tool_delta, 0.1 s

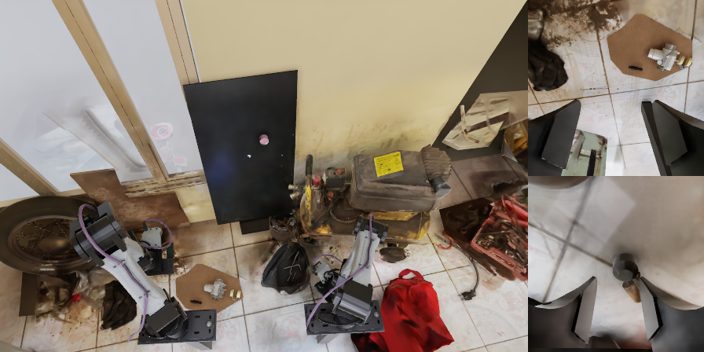R 247 1408 318, -22 95 22, 74 2 67, 52. L -397 1119 345, -1 91 41, 100 -1 4, 86. Camera 1443, -2 84 54, 100 2 0

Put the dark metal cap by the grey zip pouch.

R503505509499501502500 L500500500500500500501
